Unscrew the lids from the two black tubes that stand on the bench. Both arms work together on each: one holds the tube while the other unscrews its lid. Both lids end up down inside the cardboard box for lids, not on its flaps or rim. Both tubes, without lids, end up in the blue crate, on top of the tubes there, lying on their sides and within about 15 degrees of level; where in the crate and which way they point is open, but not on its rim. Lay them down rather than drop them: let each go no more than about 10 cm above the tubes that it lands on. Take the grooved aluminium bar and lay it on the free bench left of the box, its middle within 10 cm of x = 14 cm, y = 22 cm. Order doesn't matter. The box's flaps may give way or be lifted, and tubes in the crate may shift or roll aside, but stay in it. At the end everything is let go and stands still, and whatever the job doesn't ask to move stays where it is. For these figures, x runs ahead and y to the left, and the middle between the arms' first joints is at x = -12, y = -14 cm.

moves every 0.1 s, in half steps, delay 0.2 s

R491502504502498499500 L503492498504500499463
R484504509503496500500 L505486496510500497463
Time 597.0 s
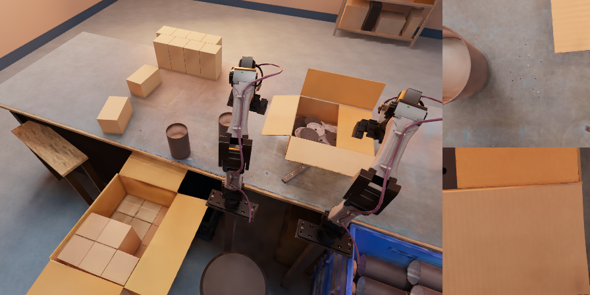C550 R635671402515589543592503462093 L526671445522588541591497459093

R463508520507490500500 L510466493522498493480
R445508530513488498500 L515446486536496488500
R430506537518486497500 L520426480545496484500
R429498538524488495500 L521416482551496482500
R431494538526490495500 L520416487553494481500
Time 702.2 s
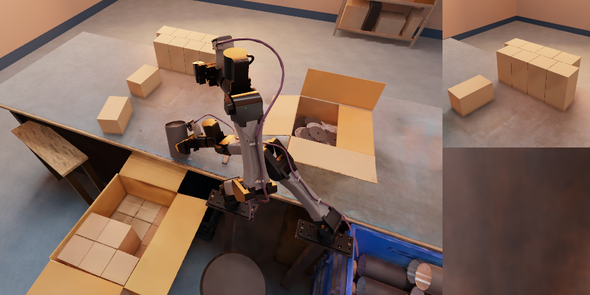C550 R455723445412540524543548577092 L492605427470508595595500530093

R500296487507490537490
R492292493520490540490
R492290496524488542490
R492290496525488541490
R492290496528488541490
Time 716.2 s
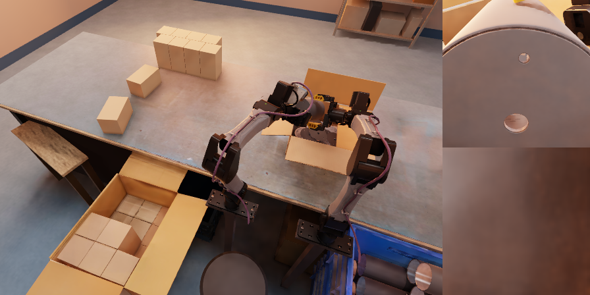C550 R592681452422528557486581442092 L576673445570549552562494422093

L504498505
L502498503
L501498504
L501498504
L501498504
L501498504
L501498504
L501498504
L501496504
L500494503
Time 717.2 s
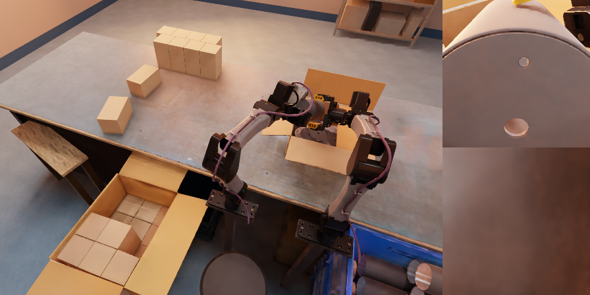C550 R592681452422528557486581442092 L577673446570549552562494422093

L500492503
L500492503
L500492503
L500492503
L500492503
L500492503
L500492503
L500492500
L500492500
L500492500
L498492501
L498492501
L504494505
L508496507
L510500510
L513500510
L510498507
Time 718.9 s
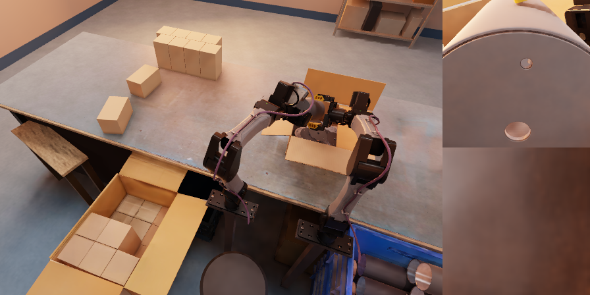C550 R592681452423528557486581442092 L577674446570550551562494422093

L508496504
L505496504
L504496502
L504496502
L502496503
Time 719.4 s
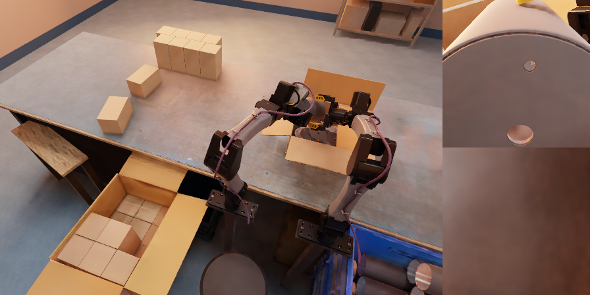C550 R593682453423528557486580442092 L578674447570550551562493422093

L502496503
L504496502
L504496502
L504496502
L502496503
L502496503
L504496502
L502496503
L502496503
L502496503
L504496502
L504496502
L502496503
L502496503
L502496503
L502496503
L502496503
L502498503
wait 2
L501500502500500500481
L501500502500500500481
L501500502500500500486
L501500502500500500486
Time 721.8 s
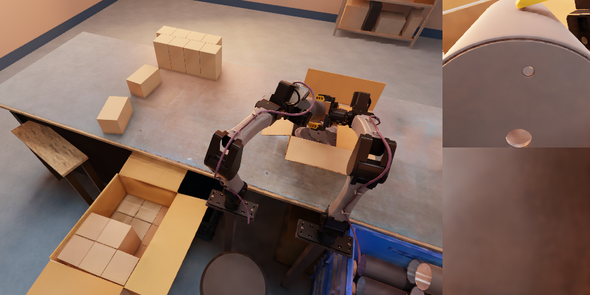C550 R593682453423528558486580442092 L579674447570549551562493422089

L501500502500500500486
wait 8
L498500501495496496490
L498500501490492493490
L498500501482488486490
L498500501476482481490
L498500501469478475490
L498500501463474470490
L498500501457468465490
L498500501453466463490
L498500501447462459490
R498498497 L498498501446460458490
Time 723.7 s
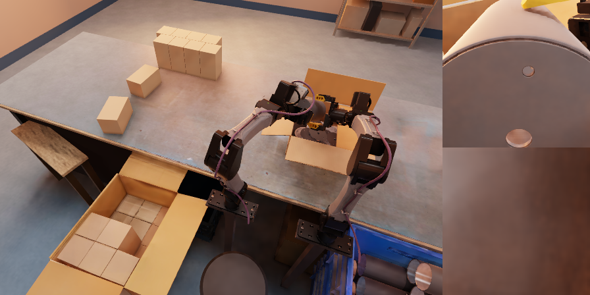C550 R593682453423528558486580442092 L579674447570549551566483426089

R498498497 L498498501442458456490
R498498497 L497500502445460456490
R498498497 L497498502446460458490
R498498497 L496500501445460456490
R498498497 L496500501441456454490
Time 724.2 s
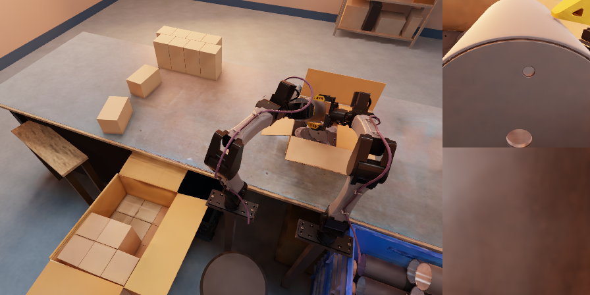C550 R593682453424528558486580442092 L579674447570548552571452449089

R496498498 L496500501437454452490
R495498496 L494500502435452449490
R498498497 L494500502432452448490
R498498497 L494502502432452448490
R498498497 L496502501432452448490
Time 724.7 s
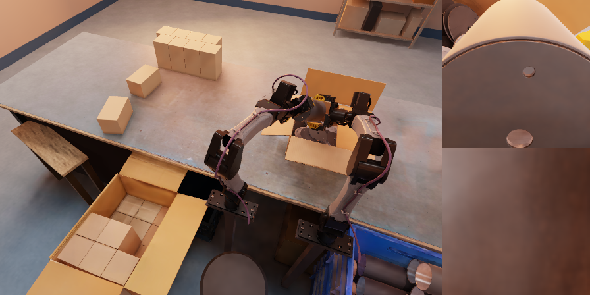C550 R593682453424528558486580442092 L579675447570548553560420492089

R496498495 L496502501432452448490
R498498497 L496502501432450448490
R498498497 L494502499433452450490
R495498496 L493504500437454452490
R496498495 L484498495454466465490
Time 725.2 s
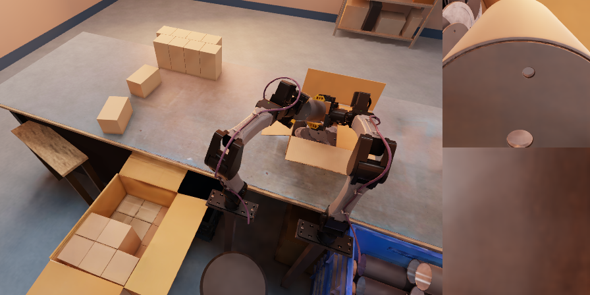C550 R593682453424528558486581442092 L579675447570547554534412534089

R496498495 L475492486471478477490
R498498497 L467486479483488488490
R498498497 L463482473490492493490
L459482471493496498490
R504504502 L460484473
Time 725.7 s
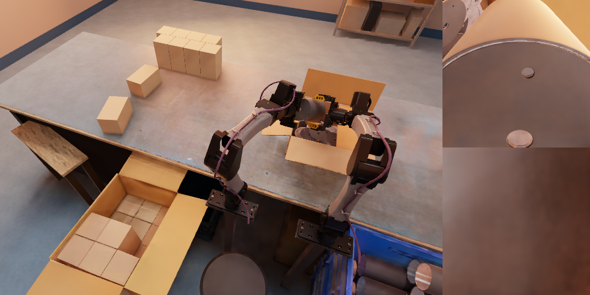C550 R593681452422527557486581443092 L579674446569547555512418556089

R511506504496508495490 L464484475
R515508506496510495490 L464484475
R515508506496510495490 L464484475
R515508506496510495490 L464484472
R515508506496510495490 L467486472
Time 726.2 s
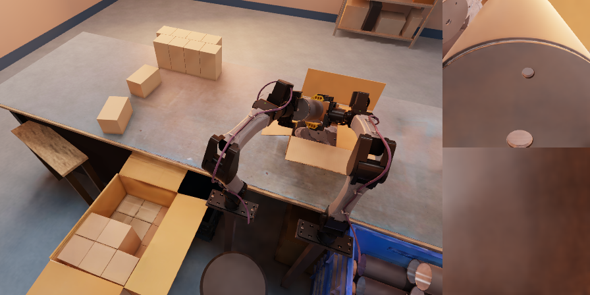C550 R591681452420525555486581443092 L575672443569547555510418557089

R515508506496510495490 L472490476
R515508506496510495490 L475492479
R515508506496510495490 L477494479
R512506506496508495490 L479494481
R509504506499506496490 L479494481
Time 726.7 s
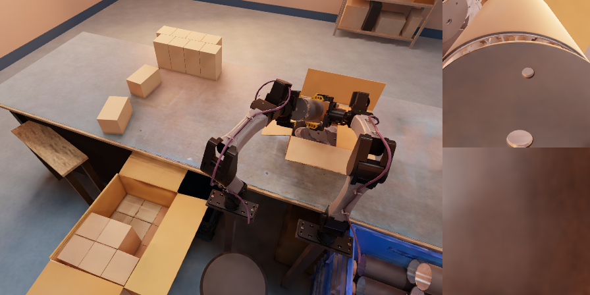C550 R591681452420526555486581443092 L574671443569547555510419557089

R507500502 L479494481
R504500502 L479494481
L479494481
L479494481
L482494483
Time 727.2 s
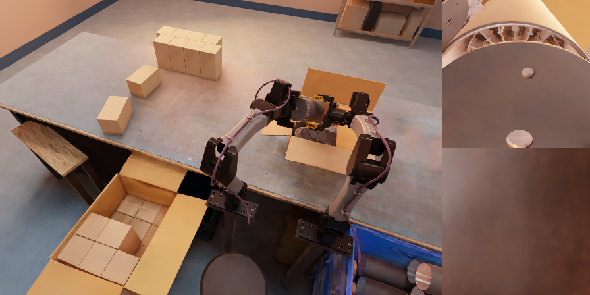C550 R592682452422527556486581442092 L573671442569547555510419557089

L489498488
L496504495
L499506498
L498506501
L498504501
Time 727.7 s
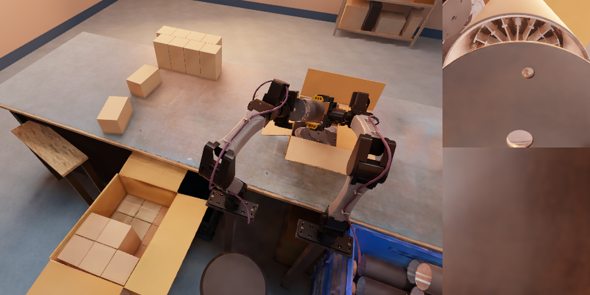C550 R592682452422528557487580442092 L571669440569547555509419558089

L498504501
L500504500
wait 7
R521496492498508497490
R542496483497514492490
R567494473496522488490
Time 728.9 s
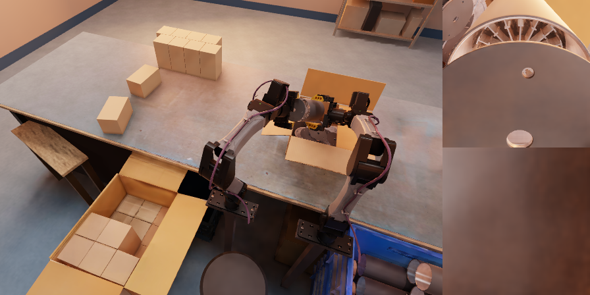C550 R592682452423528557487581442092 L571670440569548555510419558089

R581498465494526485490
R579504462491524484490
R575512460488524484490 L508508504501502504490
R573514458487524482490 L516514508502506509490
R571510458489522481490 L522518513501508512490
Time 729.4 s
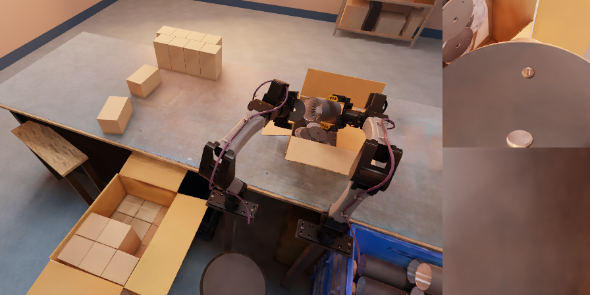C550 R606678448435533569483582445092 L571670440569548555510419558089

R573506454489522481490 L534528522503510520490
R571502452489520481490 L544534522503514528490
R570498453489520481490 L549538523504518529490
R570494450490520480490 L546542525507518532490
R568490447492520479490 L542548526508516534490
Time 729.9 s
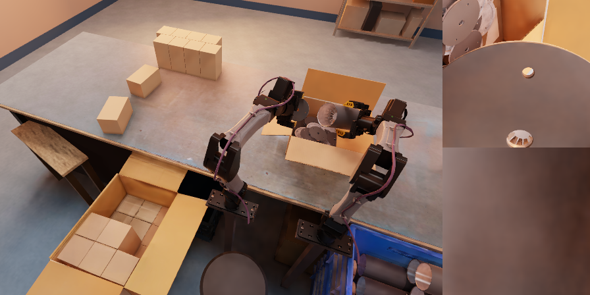C550 R622680439452543576480579443092 L577672443568553550521420556089

R564490445490518480490 L542546526508516534490
R563490444489518481490 L542550526508516534490
R563492441489516481490 L540550527509516536490
R559496439487516482490 L539552526507516537490
R556498434484516482490 L541556525507518537490
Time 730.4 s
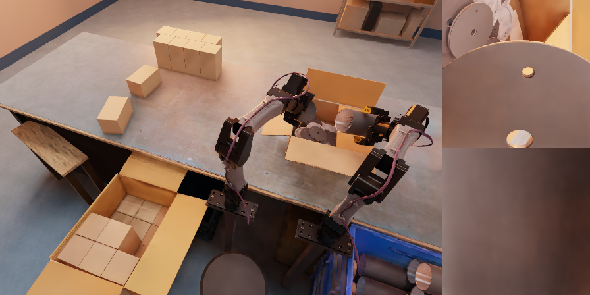C550 R638679429470552580479579442092 L586678448564563544541423549089

R552498432484516482490 L541558525509518538490
R549496431485514484490 L537562523509518538490
R546498428484514485490 L537564523509518538490
R547500425482514486490 L535566524509518538490
R542502426480514487490 L535566524509518538490
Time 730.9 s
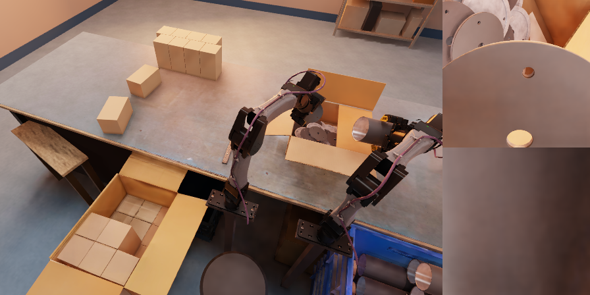C550 R652679415490560579477576439092 L597686454557572539562431537089

R539502421479514488490 L531570522509518538490
R535504419478512487490 L530572520509520538490
R530504420479512488490 L526574518509520538490
R528508417477510489490 L523578518506520538490
R524510415477510492490 L518582517506522538490
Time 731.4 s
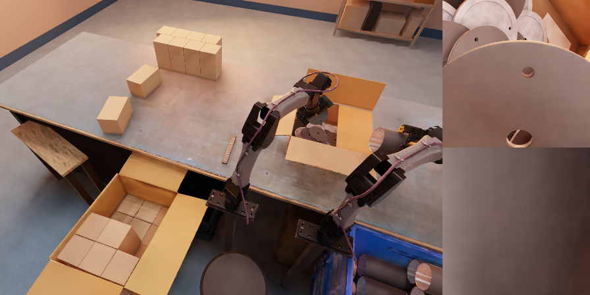C550 R662679399506568573474572435092 L606694459550579537577441524089

R524510415475510493490 L514582515506522538490
R519512414474510495490 L506586511503524538490
R515514412474508495490 L503590508503526538490
R512516412473508497490 L499592506500526537490
R508518410473508500490 L496586501498524531490
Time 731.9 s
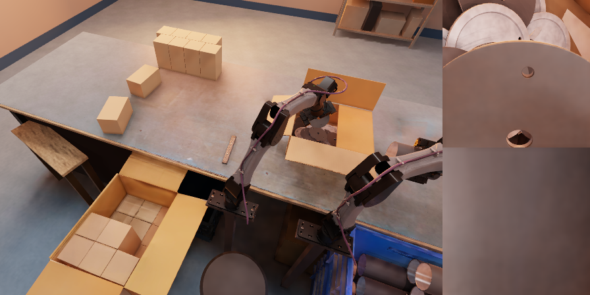C550 R668681385517574565471567431092 L611703463543584533587451511089

R505518409473506500490 L490578497497522527490
R502520412472504503490 L488568494495518524490
R498524410471504504490 L488554494496512518490
R495526409470504507490 L490550493495506516490
R493528410472504509490 L491544492494504515490
